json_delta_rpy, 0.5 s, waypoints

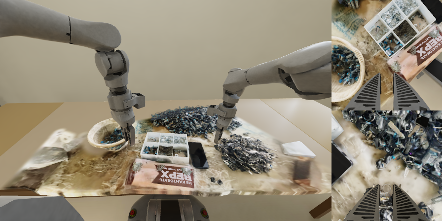R 346 -289 19, 0 0 -100, 76 -65 0, 33. L 195 183 161, 0 0 -100, -71 -70 0, 32. Base. Camera -230 25 598, 84 0 -55, 0 -100 0

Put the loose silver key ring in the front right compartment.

{"right": {"position": {"x": -0.3, "y": -0.5, "z": -3.6}, "rotation": {"roll": 0.1, "pitch": -0.2, "yaw": 0.5}, "grip": 0.18}, "left": {"position": {"x": -0.3, "y": 0.4, "z": -0.7}, "rotation": {"roll": 0.0, "pitch": 0.4, "yaw": 0.3}, "grip": 0.28}, "base": {"forward": -0.3, "left": -0.2, "turn_left": 0.0}}
